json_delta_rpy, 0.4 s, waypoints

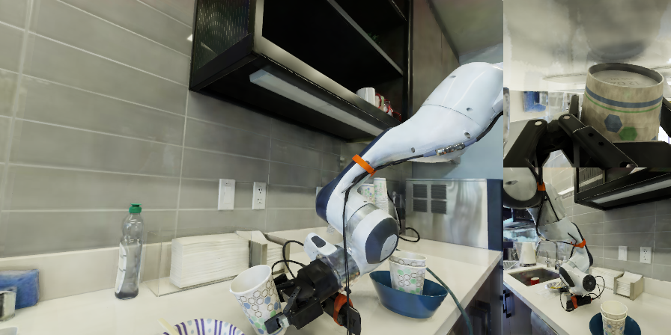R 588 183 43, 32 85 -43, -93 36 1, 69. Camera 235 532 289, 76 -65 8, -65 -75 7

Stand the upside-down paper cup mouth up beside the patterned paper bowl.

{"arm": {"position": {"x": -5.2, "y": -16.0, "z": -9.6}, "rotation": {"roll": -2.6, "pitch": 1.2, "yaw": -0.3}, "grip": 0.81}}
